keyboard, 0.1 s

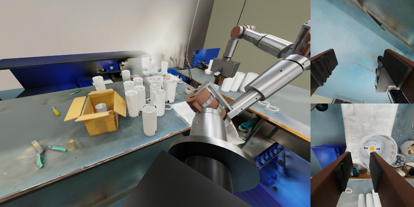R 426 292 668, 0 100 0, -41 0 91, 26. L -675 561 -150, -2 100 0, 58 1 81, 72. Base. Head -54 34. Camera 514, 0 57 82, 100 0 0

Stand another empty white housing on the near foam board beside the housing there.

R> r2 w1 x1
